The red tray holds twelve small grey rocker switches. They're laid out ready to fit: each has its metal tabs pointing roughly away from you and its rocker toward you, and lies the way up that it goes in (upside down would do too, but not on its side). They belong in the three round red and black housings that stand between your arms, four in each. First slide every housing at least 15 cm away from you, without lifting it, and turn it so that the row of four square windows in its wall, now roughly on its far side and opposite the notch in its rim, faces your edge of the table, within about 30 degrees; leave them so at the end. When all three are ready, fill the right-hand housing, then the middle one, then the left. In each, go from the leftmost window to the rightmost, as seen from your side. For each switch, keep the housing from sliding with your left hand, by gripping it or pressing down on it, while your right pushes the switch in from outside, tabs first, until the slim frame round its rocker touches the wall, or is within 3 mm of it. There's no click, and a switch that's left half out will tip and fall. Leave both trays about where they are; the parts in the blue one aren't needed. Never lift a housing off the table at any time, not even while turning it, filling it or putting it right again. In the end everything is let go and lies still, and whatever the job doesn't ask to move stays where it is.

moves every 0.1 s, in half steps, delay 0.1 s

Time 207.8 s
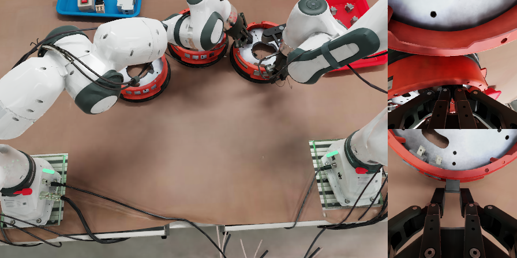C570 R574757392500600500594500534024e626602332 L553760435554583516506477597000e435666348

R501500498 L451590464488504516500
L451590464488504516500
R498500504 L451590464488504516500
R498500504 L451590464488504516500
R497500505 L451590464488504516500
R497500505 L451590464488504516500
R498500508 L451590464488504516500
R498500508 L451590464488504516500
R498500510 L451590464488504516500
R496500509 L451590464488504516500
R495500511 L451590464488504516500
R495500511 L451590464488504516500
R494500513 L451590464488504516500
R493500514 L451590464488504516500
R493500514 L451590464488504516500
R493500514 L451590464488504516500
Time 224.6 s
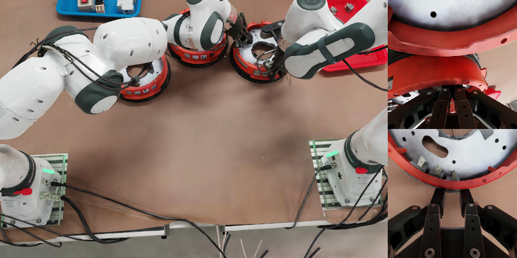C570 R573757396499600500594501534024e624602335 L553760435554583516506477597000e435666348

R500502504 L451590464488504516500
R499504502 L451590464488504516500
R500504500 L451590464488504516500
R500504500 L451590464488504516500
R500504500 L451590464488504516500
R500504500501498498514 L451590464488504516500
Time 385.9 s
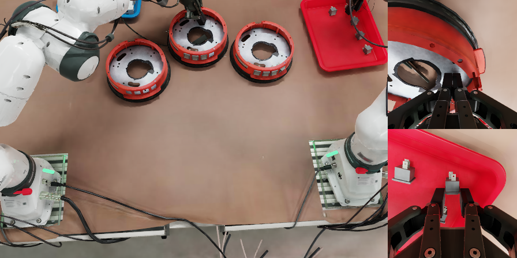C570 R657767474506599489587500549024e625631386 L509761456540591491526498596000e419663365

R500500500500500500476 L479584470492504503500
L479584470494504504500
L479584470494504504500
L479584470494504504500
L479584470494504504500
L479584470494504504500
L479584470492504503500
R500484500 L479584470492504503500
R500468500 L479584470492504503500
R500446500 L479584470494504504500
R499428497 L479584470494504504500
R495410491 L479584470494504504500
R493398488 L479584470494504504500
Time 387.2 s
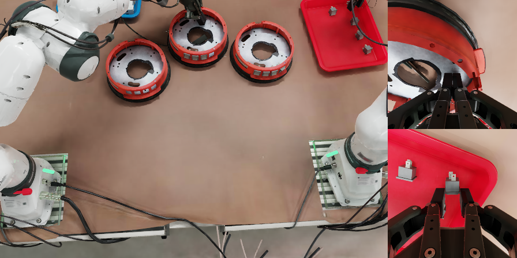C570 R658760476505599490588500548024e626628383 L509761456540591491526498596000e419663365

R479402475 L479584470494504504500
R465412461495496496490 L479584470492504503500
R449440445496496494490 L479584470494504504500
R436466430496498494490 L479584470494504504500
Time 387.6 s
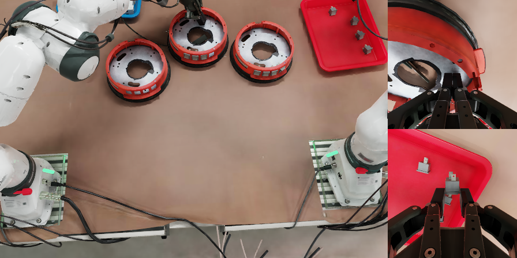C570 R652747475503600491587502549024e625622377 L509761456540591491526498596000e419663365

R431482421496500494490 L479584470492504503500
R431490421497500492490 L479584470494504504500
R433492427500500491490 L479584470492504503500
R436490430502502492490 L479584470494504504500
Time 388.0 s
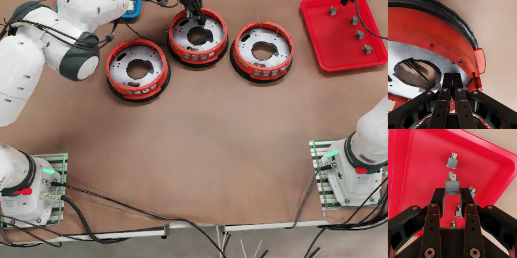C570 R640746465502599489587504550024e623616370 L509761456540591491526498596000e419663365

R435488432503502493490 L479584470492504503500
R434488434503500493490 L479584470494504504500
R433486435503500493490 L479584470494504504500
R430486436505500494490 L479584470494504504500
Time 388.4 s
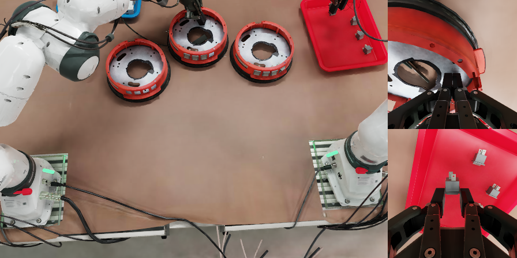C570 R628746456502599490587503550024e622612363 L509761456540591491526498596000e419663365

R430486436505500494490 L479584470494504504500
R434486438505500494490 L479584470492504503500
R434486438505500494490 L479584470494504504500
R433486440505500494490 L479584470494504504500
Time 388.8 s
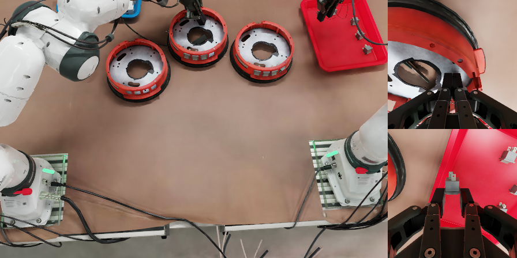C570 R616746447502600490586503550024e622609356 L509761456540591491526498596000e419663365

R434486443507500494490 L479584470494504504500
R432486442507500494490 L479584470492504503500
R432486444507500494490 L479584470494504504500
R433486444507500494490 L479584470492504503500
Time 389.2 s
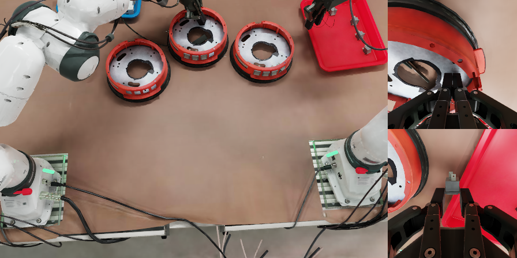C570 R604746439501600491586503551024e622606350 L509761456540591491526498596000e419663365

R433486444507500494490 L479584470494504504500
R433486444507500494490 L479584470494504504500
R434488447507500494490 L479584470494504504500
R434486447507500494490 L479584470494504504500
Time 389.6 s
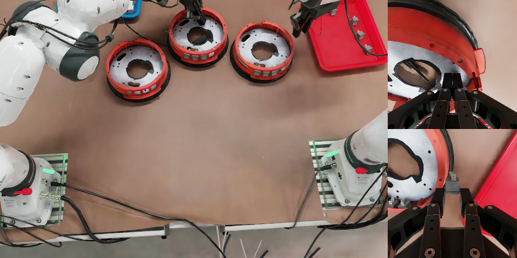C570 R592745430501600492586504551024e622605346 L509761456540591491526498596000e419663365

R433486449509502495490 L479584470494504504500
R435486450509502495490 L479584470492504503500
R435486450509500495490 L479584470494504504500
R433486449509500495490 L479584470492504503500
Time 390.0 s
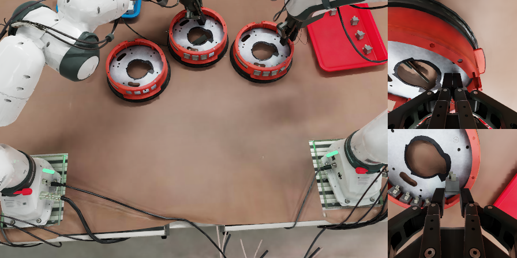C570 R580745421500600493586503551024e622604342 L509761456540591491526498596000e419663365

R434488452509500495490 L479584470494504504500
R432488452509500495490 L479584470494504504500
R432488452508500497490 L479584470492504503500
R431488454508500497490 L479584470494504504500
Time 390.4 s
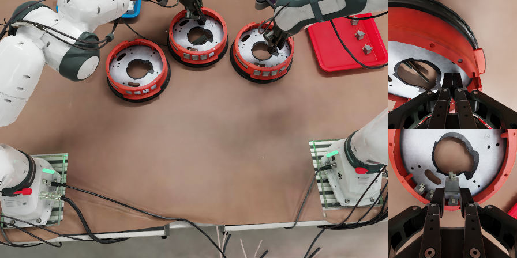C570 R568745413500600494585503552024e621603339 L509761456540591491526498596000e419663365

R427488457508502497490 L479584470494504504500
R424486460508502497490 L479584470494504504500
R421486465508502497490 L479584470492504503500
R414486475507502499490 L479584470492504503500
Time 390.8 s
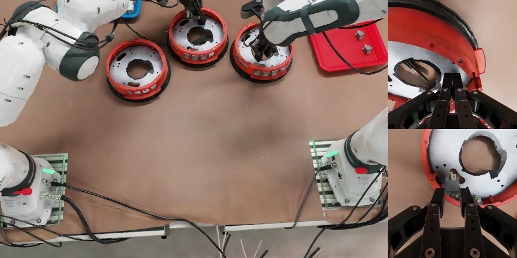C570 R556745405501600495585502552024e619603338 L509761456540591491526498596000e419663365

R409486486507502499490 L479584470494504504500
R404488497507502499490 L479584470492504503500
R398492505505502498490 L479584470492504503500
R395498512505502498490 L479584470494504504500
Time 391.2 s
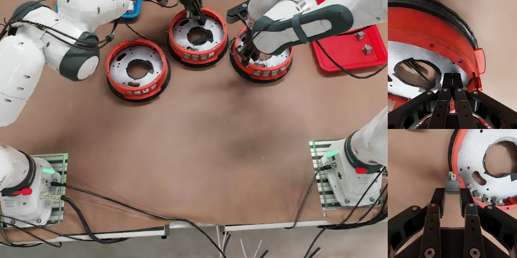C570 R542741401498600498585502553024e615604338 L509761456540591491526498596000e419663365

R393504516504502495490 L479584470492504503500
R397522518503504495490 L479584470492504503500
R403538518503504495490 L479584470494504504500
R429560520502502492490 L479584470494504504500
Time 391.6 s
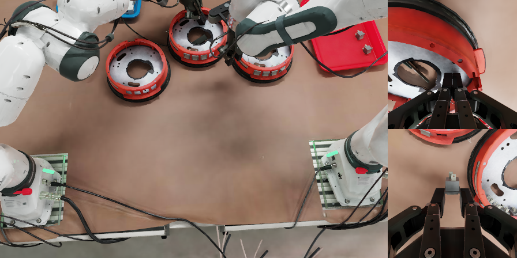C570 R530742401497600499585503553024e609606341 L509761456540591491526498596000e419663365

R450576521503502493490 L479584470494504504500
R467582522503502495490 L479584470494504504500
R478578523504502495490 L479584470494504504500
R484558521504502495490 L479584470494504504500
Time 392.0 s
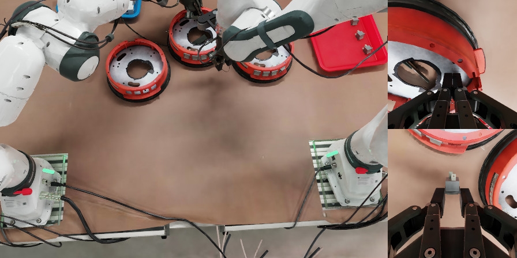C570 R526753401499600498585502553024e602610346 L509761456540591491526498596000e419663365

R480536528506502496490 L479584470494504504500
R479522536506502496490 L479584470494504504500
R476510542506502496490 L479584470494504504500
R477506544506502496490 L479584470494504504500
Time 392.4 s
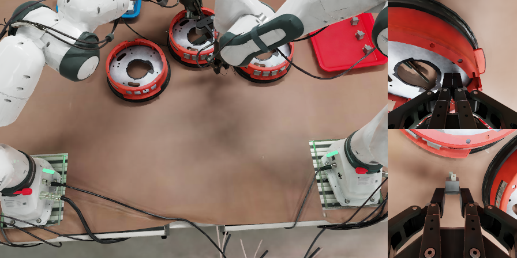C570 R523757403498600498585503553024e598613349 L509761456540591491526498596000e419663365

R482506538504502495490 L479584470494504504500
R487508533504502495490 L479584470494504504500
R491508529503500495490 L479584470494504504500
R492508527503500495490 L479584470492504503500
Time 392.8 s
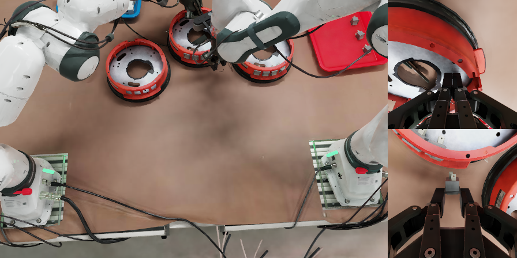C570 R522756406497600499585503552024e597613350 L509761456540591491526498596000e419663365

R492508527503500495490 L479584470492504503500
R492508527503500495490 L479584470494504504500
R494506526503500493490 L479584470494504504500
R494506526502500492490 L479584470492504503500
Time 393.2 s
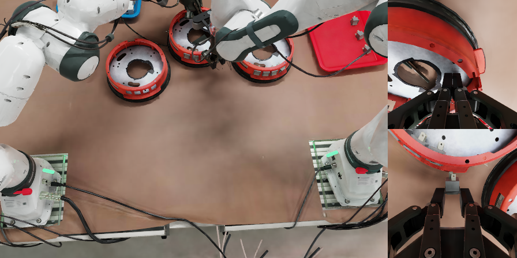C570 R521756407497600499585503552024e596614351 L509761456540591491526498596000e419663365

R494506526502500492490 L479584470492504503500
R495506524502498492490 L479584470492504503500
R496508522503498493490 L479584470494504504500
R498508519503498495490 L479584470494504504500
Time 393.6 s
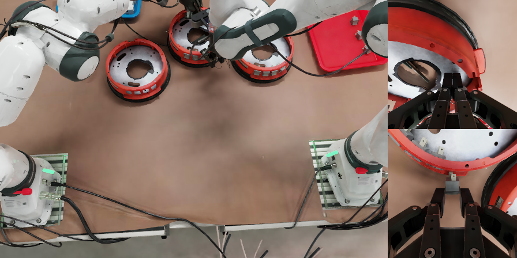C570 R520756408497600499586503552024e596614351 L509761456540591491526498596000e419663365

R500508518503498493490 L479584470494504504500
R500508518503498495490 L479584470494504504500
R500508518503498495490 L479584470494504504500
R499508515501500494490 L479584470492504503500
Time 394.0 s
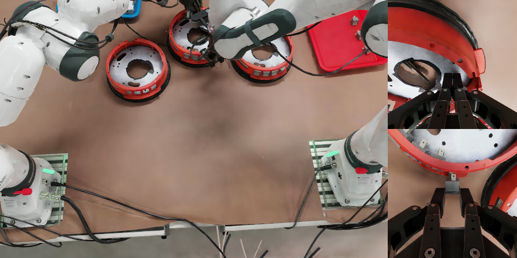C570 R520757409498600500585502553024e595615352 L509761456540591492526498596000e419663365

R499506511 L479584470494504504500
R497502507 L479584470492504503500
L479584470492504503500
R500498496 L479584470492504503500
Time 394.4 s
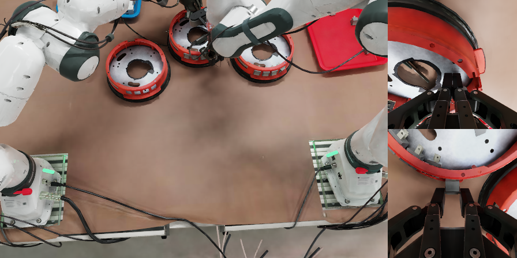C570 R520758411500600500585500552024e594616353 L509761456540591492526498596000e419663365

R501498494 L479584470492504503500
R501496494 L479584470492504503500
R503496495 L479584470492504503500
R504496497 L479584470492504503500
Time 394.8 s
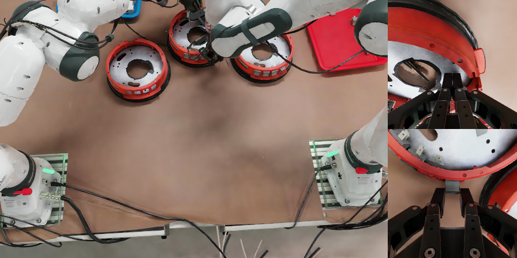C570 R520758411500600500585500552024e594616353 L509761456540591492526498596000e419663365

R504496497 L479584470492504503500
R504496497 L479584470492504503500
R504496497 L479584470492504503500
R504496497 L479584470492504503500
R504496497 L479584470492504503500
R504496497 L479584470492504503500
R504496497 L479584470492504503500
R504496497 L479584470492504503500
R504498497 L479584470492504503500
R504498497 L479584470492504503500
L479584470492504503500
R500500500 L479584470494504504500
R498500504 L479584470492504503500
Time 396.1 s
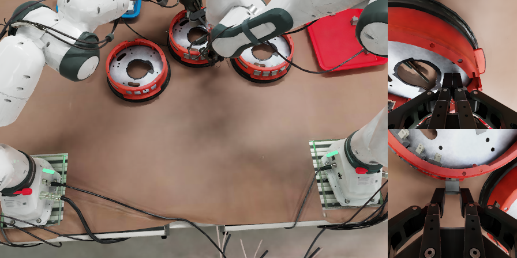C570 R520757410500600500585500552024e594616353 L509761456540591492526498596000e419663365

R497500505 L479584470492504503500
R497500505 L479584470492504503500
R497500507 L479584470492504503500
R495500506 L479584470492504503500
R495500506 L479584470492504503500
R494500508 L479584470492504503500
R494500508 L479584470492504503500
R491500509 L479584470492504503500
R491500509 L479584470492504503500
R491502509 L479584470492504503500
R494504508 L479584470492504503500
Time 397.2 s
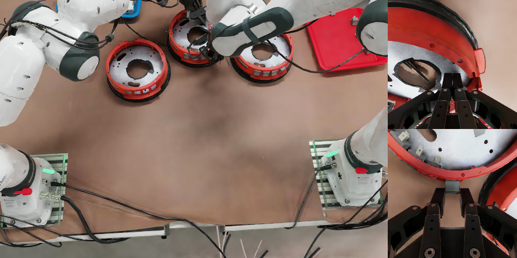C570 R520757411500600500586500552024e595616353 L509761456540591492526498596000e419663365

R494504508 L479584470492504503500
R493504510 L479584470492504503500
R493504510 L479584470492504503500
R493504510 L479584470492504503500
R493504510 L479584470492504503500
R491504509 L479584470492504503500
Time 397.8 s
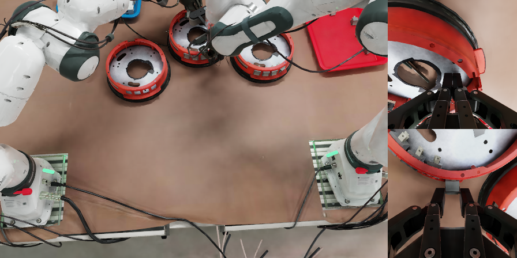C570 R520757411501600499586500552024e594616353 L509761456540591492526498596000e419663365

R492504507 L479584470492504503500
R492504507 L479584470492504503500
R492504507 L479584470492504503500
R492504507 L479584470492504503500
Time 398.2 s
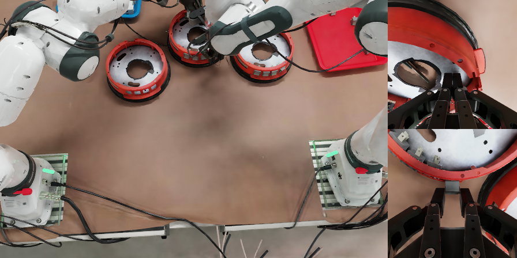C570 R520757411501600499585500552024e594616354 L509761456540591492526498597000e419663365

R493504506 L479584470492504503500
R495504502 L479584470494504504500
R497504501 L479584470492504503500
R499504497 L479584470492504503500
R500504496 L479584470492504503500
R502504492 L479584470492504503500
R502504492 L479584470494504504500
R502504492 L479584470492504503500
R502504492 L479584470492504503500
R502504492 L479584470492504503500
R502504492 L479584470492504503500
R502504492 L479584470492504503500
R503502493 L479584470494504504500
R503500493 L479584470492504503500
R505498494 L479584470492504503500
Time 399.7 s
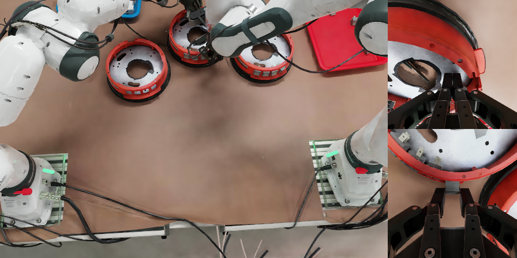C570 R520758411500600500585500552024e594616353 L509761456540591492526498597000e419663365

R503498493 L479584470492504503500
R503496495 L479584470492504503500
R504496495 L479584470492504503500
R504496497 L479584470492504503500
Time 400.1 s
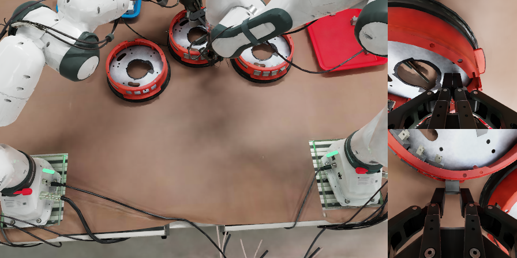C570 R520758411500600500585500552024e594616353 L509761456540591492526498597000e419663365

R505496498 L479584470492504503500
R503494499 L479584470492504503500
R503494499 L479584470492504503500
R503494499 L479584470492504503500
R504496497 L479584470492504503500
R504498497 L479584470492504503500
L479584470492504503500
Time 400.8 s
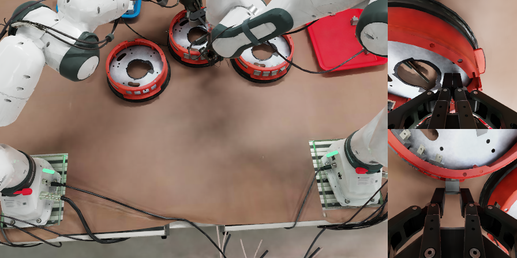C570 R520757410500600500585500552024e594616353 L509761456540591492526498597000e419663365

L479584470492504503500
R502500501 L479584470492504503500
R499500502 L479584470492504503500
R498500504 L479584470492504503500
R496500503 L479584470492504503500
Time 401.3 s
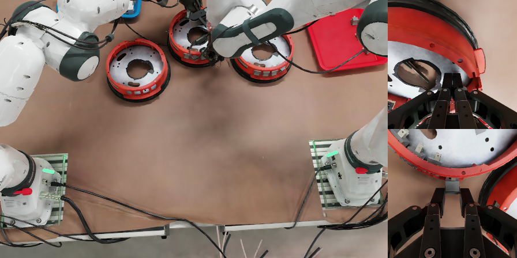C570 R521757410500600500585500552024e595616353 L509761456540591492526498597000e419663365

R496500505 L479584470492504503500
R495500506 L479584470492504503500
R493500506 L479584470492504503500
R492500507 L479584470492504503500
R492500507 L479584470492504503500
R491500509 L479584470492504503500
R491500509 L479584470492504503500
R489500510 L479584470492504503500
R489500510 L479584470492504503500
R489500510 L479584470492504503500
R489502510 L479584470492504503500
R489502510 L479584470494504504500
R489504510 L479584470492504503500
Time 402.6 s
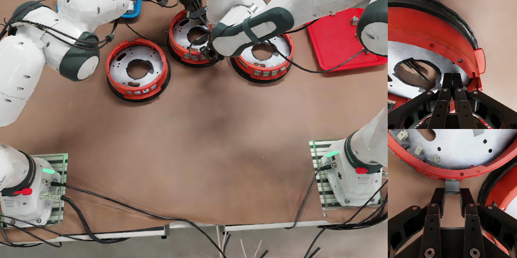C570 R521757411500600500585500552024e595616353 L509761456540591492526498597000e419663365

R489504510 L479584470492504503500
R489504510 L479584470492504503500
R489504510 L479584470492504503500
R489504508 L479584470492504503500
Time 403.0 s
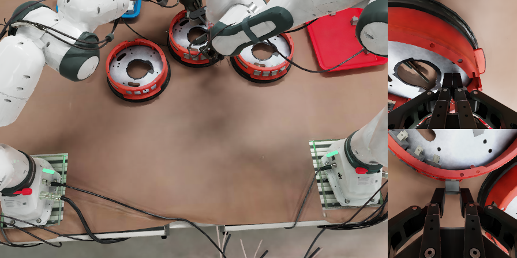C570 R520757411501600499585500552024e594616353 L509761456540591492526498597000e419663365

R489504508 L479584470494504504500
R492504507 L479584470494504504500
R492504507 L479584470492504503500
R492504507 L479584470494504504500
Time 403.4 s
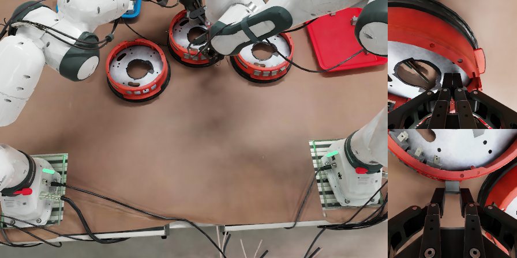C570 R520757411501600499585499552024e594616353 L509761456540591492526498597000e419663365

R493504506 L479584470492504503500
R495504502 L479584470492504503500
R496504500 L479584470492504503500
R497504496 L479584470492504503500
R500504496 L479584470492504503500
R502504492 L479584470492504503500
R502504492 L479584470494504504500
R502504492 L479584470492504503500
R502504492 L479584470494504504500
R502504492 L479584470492504503500
R502504492 L479584470492504503500
R503504493 L479584470494504504500
R505504494 L479584470492504503500
R505502494 L479584470492504503500
